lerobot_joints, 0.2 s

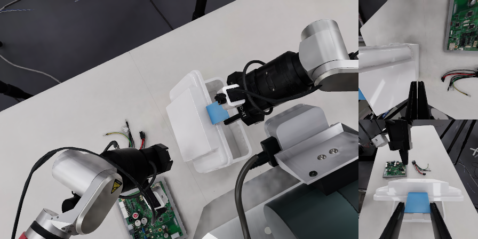R joints -26 -64 37 -134 113 -48 63, 233 -66 263, 10 69 -72, 99 -14 0, 48. L joints -26 63 -41 -125 -111 -56 49, 203 122 195, -6 -52 -85, 11 84 -53, 0. Camera 146 102 933, 17 -9 -98, -46 -89 0
{"right_j1.pos": -26.1, "right_j2.pos": -64.3, "right_j3.pos": 37.0, "right_j4.pos": -134.1, "right_j5.pos": 112.7, "right_j6.pos": -47.8, "right_j7.pos": 63.1, "right_grip.pos": 55, "left_j1.pos": -26.2, "left_j2.pos": 63.3, "left_j3.pos": -41.3, "left_j4.pos": -125.1, "left_j5.pos": -110.7, "left_j6.pos": -56.3, "left_j7.pos": 49.3, "left_grip.pos": 0}

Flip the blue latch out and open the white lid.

{"right_j1.pos": -30.4, "right_j2.pos": -61.2, "right_j3.pos": 38.2, "right_j4.pos": -135.7, "right_j5.pos": 116.8, "right_j6.pos": -54.1, "right_j7.pos": 70.0, "right_grip.pos": 53, "left_j1.pos": -25.6, "left_j2.pos": 64.1, "left_j3.pos": -40.9, "left_j4.pos": -124.3, "left_j5.pos": -109.4, "left_j6.pos": -55.5, "left_j7.pos": 51.0, "left_grip.pos": 1}
